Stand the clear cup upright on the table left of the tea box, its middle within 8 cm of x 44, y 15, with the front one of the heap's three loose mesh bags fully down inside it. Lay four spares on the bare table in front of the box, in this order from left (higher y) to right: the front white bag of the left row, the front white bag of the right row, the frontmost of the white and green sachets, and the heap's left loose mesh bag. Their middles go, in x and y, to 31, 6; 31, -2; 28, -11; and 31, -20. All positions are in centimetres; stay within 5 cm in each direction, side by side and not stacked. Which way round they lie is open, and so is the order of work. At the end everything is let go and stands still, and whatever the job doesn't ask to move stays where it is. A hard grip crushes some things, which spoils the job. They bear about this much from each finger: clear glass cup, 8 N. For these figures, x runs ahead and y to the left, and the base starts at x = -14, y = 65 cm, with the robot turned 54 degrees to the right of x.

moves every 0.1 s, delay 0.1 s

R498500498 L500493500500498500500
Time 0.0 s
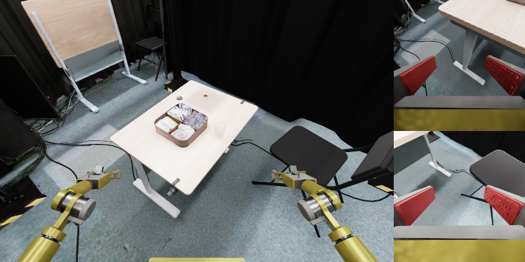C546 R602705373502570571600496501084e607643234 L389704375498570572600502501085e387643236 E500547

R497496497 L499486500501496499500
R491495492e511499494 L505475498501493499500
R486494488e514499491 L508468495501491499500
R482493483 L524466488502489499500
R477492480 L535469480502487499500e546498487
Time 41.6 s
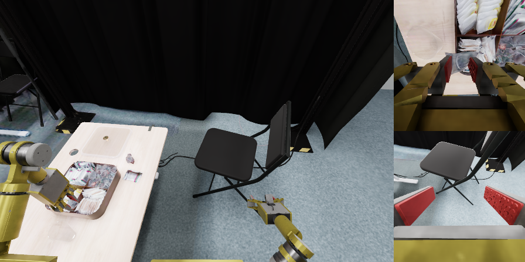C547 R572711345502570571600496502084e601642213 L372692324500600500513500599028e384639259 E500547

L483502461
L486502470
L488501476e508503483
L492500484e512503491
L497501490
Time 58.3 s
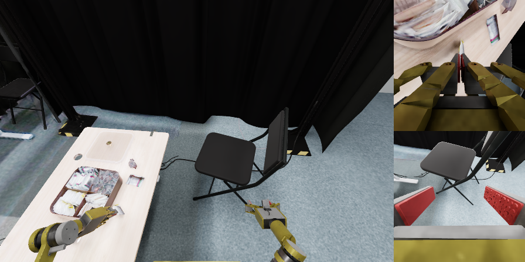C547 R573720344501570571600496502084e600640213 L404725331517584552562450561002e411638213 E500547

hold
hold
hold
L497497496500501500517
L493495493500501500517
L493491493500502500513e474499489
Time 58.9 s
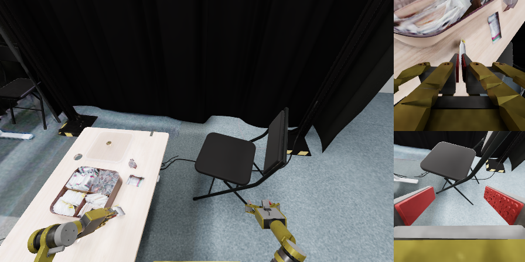C547 R573720344501570571600496502084e600640213 L404725330518584551563450560010e408638212 E500547

L494487495499503501500e468500491
L499477499497509503500
L505466505496514504500
L494462513494521505500
L483463516492526506500
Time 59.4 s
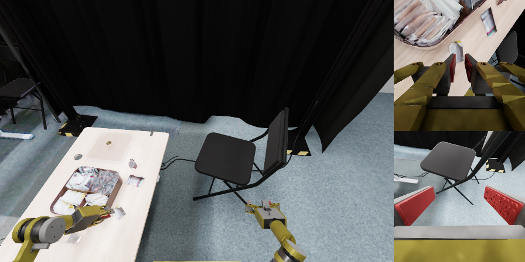C547 R573720344501570571600496502084e600640213 L403714327522588541574457552017e393638216 E500547

L460477521493526508500
L445493523493525507500
L438499522492524507500
L437500522493524507500
L444500519493521506500
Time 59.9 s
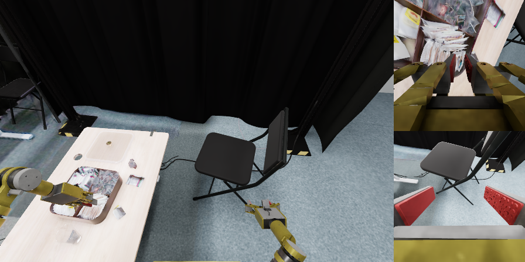C547 R573720344501570571600496502084e600640213 L380709336525596515595473515017e361631247 E500547

L452499517494518506500
L463499514496515505500
L470499511496511503500
L480499508497507502500
L488498506499504502500
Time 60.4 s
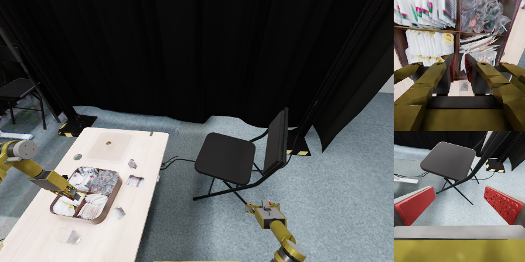C547 R573720344501570571600496502084e600640213 L359709342519598498597481488017e351617268 E500547

L495499502
L498499501
hold
hold
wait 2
L500505505500501500483
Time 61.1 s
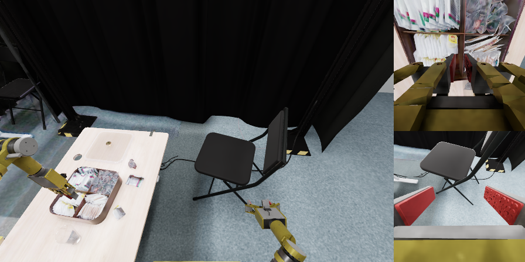C547 R573720344501570571600496502084e600640213 L357709343518598497597482486017e351615271 E500547

L501510508500501500483
L502512510499500499491
L501513511
L501514512
L502516510
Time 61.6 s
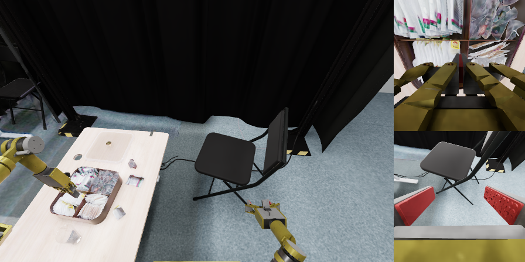C547 R573720344501570571600496502084e600640213 L357715347519598496597481485000e354614277 E500547

L503517506
L503519503
L503519501
L503519501
L502514501
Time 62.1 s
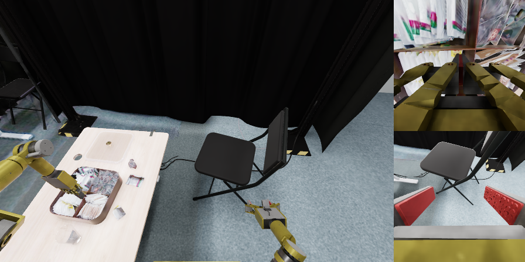C547 R573720344501570571600496502084e600640213 L358725350519598496597481485000e359613283 E500547

L502509501
L501505497
L500501493
L499501491
L498501491
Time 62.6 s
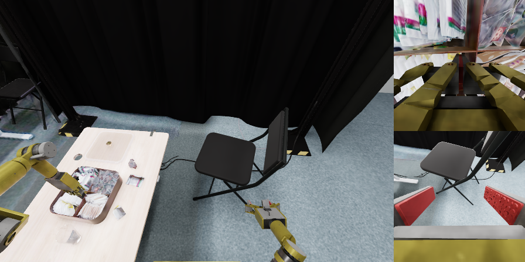C547 R573720344502570571600496502084e600640213 L359728350519598497597481484000e360613284 E500547

L498501490
L498501490
L498501490
L498501491
L498501492
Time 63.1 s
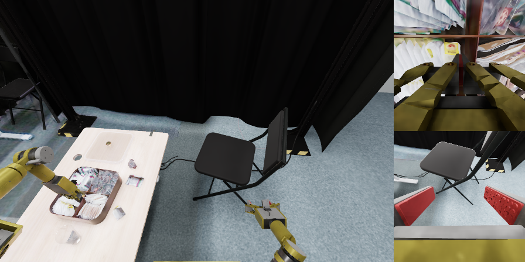C547 R573720344501570571600496502084e600640213 L358728345519598497597481484000e358616278 E500547

L498501491
L498500491
L498501490
L498501490
L499500491
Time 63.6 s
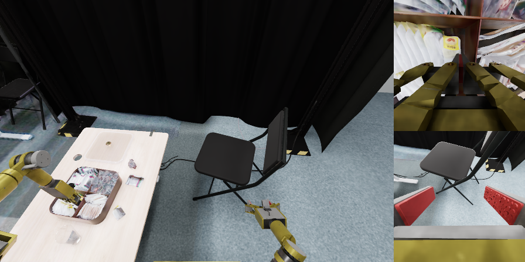C547 R573720344501570571600496502084e600640213 L358729341519598497597481484000e356618273 E500547

L498493494
L497485498
L497479501
L498476500
L498482501501498501500
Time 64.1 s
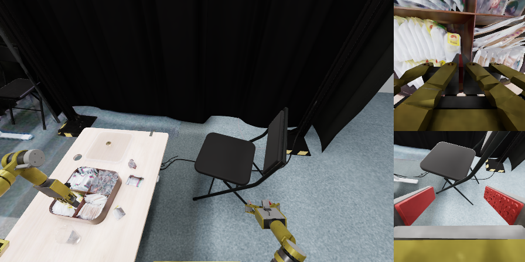C547 R573720344501570571600496502084e600640213 L356722339519598496597481484000e353619269 E500547

L499488502501496501500
L500493501500485503500
L500495502500474505500
L502497501501472505500
L503497501501472505500
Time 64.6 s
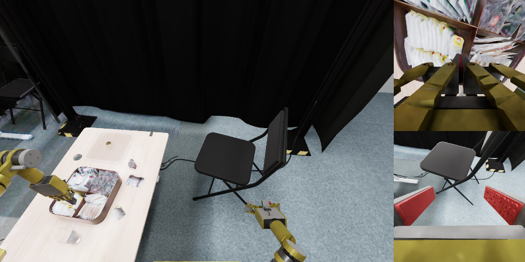C547 R573720344501570571600496502084e600640213 L356716340513599502598487512000e354622264 E500547

L503497501500472505500
L502496502501472505500
L503496502501472505500
L503497501501472505500
L504497502501472505500
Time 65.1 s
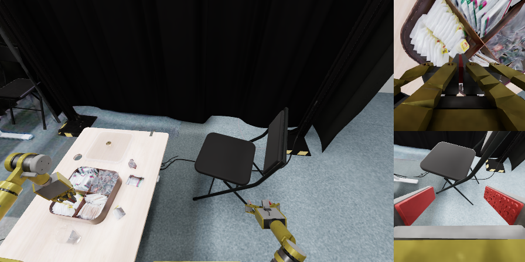C547 R573720344501570571600496502084e600640213 L356714341500600507578495562000e363629259 E500547

L504496502501471505500
L504496503501471504500
L504496503501472504500
L503496502500473505500
L503496503500473505500
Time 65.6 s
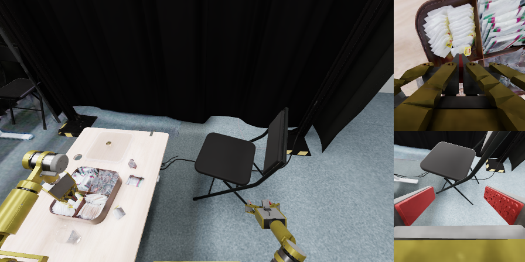C547 R573720344501570571600496502084e600640213 L357713341486599505534500594000e376633262 E500547

L503498503501485502500
L503499501
hold
hold
hold
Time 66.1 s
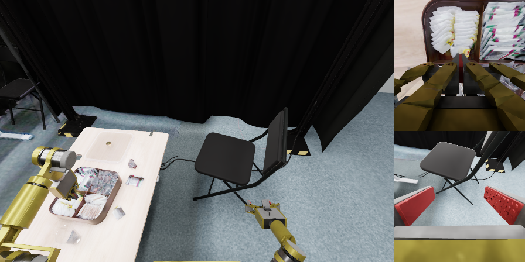C547 R573720344501570571600496502084e600640213 L358711343483598504516499599000e382634265 E500547

L499504501499500500540
L498507501499500501540
L497508501500500501540
L497508501500500500538
L497509500500500500524
L497509501500500500514
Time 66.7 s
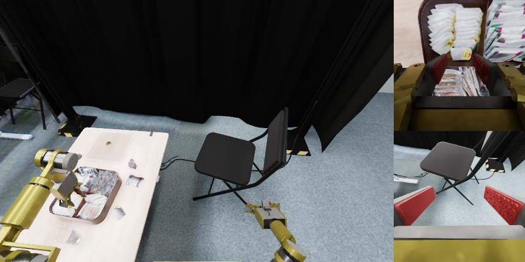C547 R573720344501570571600496502084e600640213 L356716343482598503516500599055e381633265 E500547

L498511500
L499513500
L499516500
L499518500
L499518500
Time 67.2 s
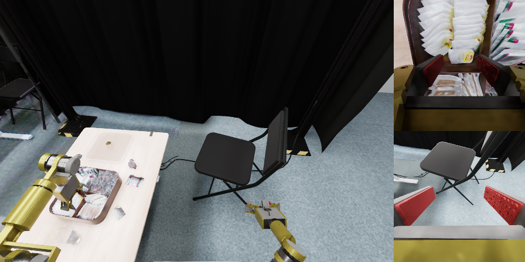C547 R573720344501570571600496502084e600640213 L355723343482598503516500599063e381633265 E500547

L498517500
L499514499
L499511499
L500506500
hold
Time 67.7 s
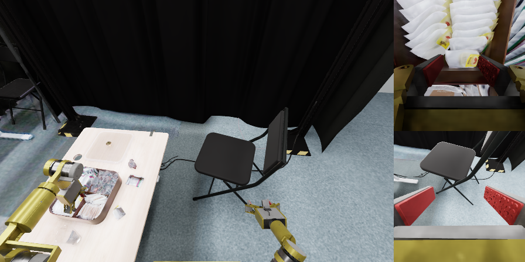C547 R573720344501570571600496502084e600640213 L354730343482598503516500599063e381633266 E500547

hold
hold
L500499500500499500495
L500499500500499500495
L500500500500500500494
L500500500500500500494
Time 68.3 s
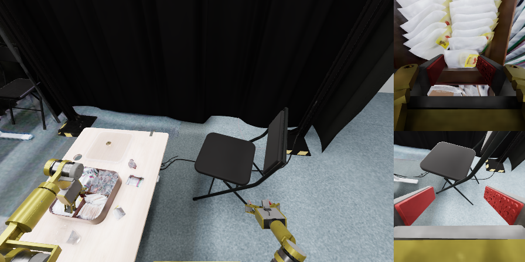C547 R573720344501570571600496502084e600640213 L354731343482598502516500599057e381633266 E500547

L500500500500500500494
L500500500500500500494
L500500500500500500494
L500500500500500500495
L500499500500500500494
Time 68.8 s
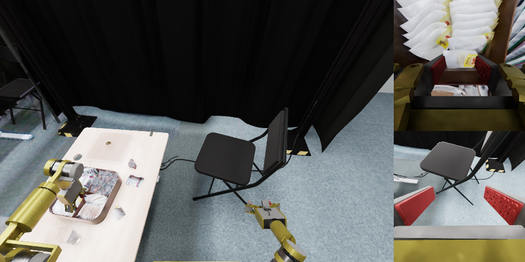C547 R573720344501570571600496502084e600640213 L354731343482598502516500599051e381633266 E500547

L500499500500500500507
hold
hold
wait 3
L500494500
L500488500
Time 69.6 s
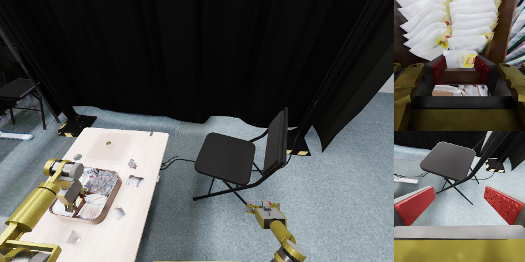C547 R573720344501570571600496502084e600640213 L355730343482598502516500599050e381633266 E500547

L500484501
L500482500
L500475500500500499500
L500470500500500498500
L509467504500500497500
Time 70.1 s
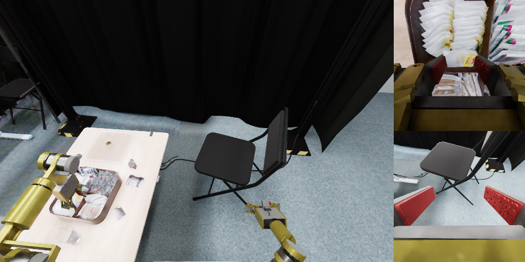C547 R573720344501570571600496502084e600640213 L355720343483599502516501599050e382633266 E500547

L519466507500500496500
L537478512500501495500
L551492516500501495500
L558497517499501495500
L558497517499501496500
